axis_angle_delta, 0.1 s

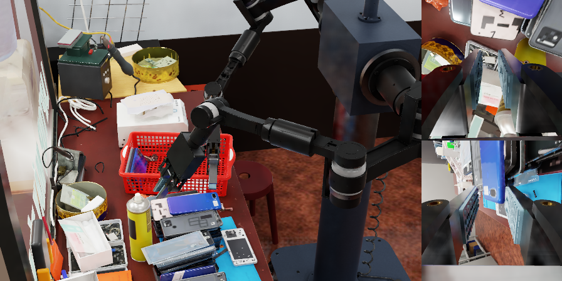R 470 75 131, 16 89 -42, -2 -42 -91, 27. L 638 152 178, 46 -19 -87, -27 90 -34, 16. Camera 760 1720 1394, -14 -82 -55, -99 17 0

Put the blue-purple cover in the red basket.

right position: 0.0 0.1 -0.5; rotation: 0.89 0.27 -0.37 0.9; gripper: 2.8
left position: 0.0 0.0 0.0; gripper: 1.7
